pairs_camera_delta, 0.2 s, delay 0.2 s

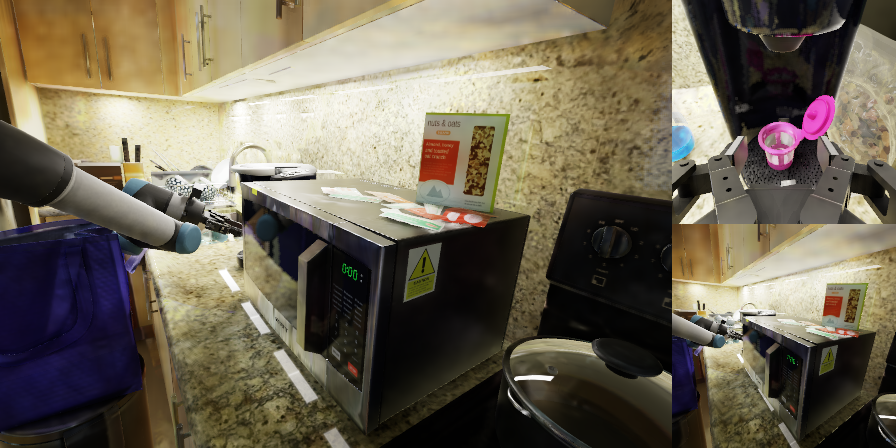R -295 15 972, 84 35 41, 33 26 -90, 62. Camera 403, 5 -96 -27

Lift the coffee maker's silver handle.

position x=-29 y=-102 z=-50 rotation rx=+3.1 ry=-1.5 rz=-7.2 grip=-1
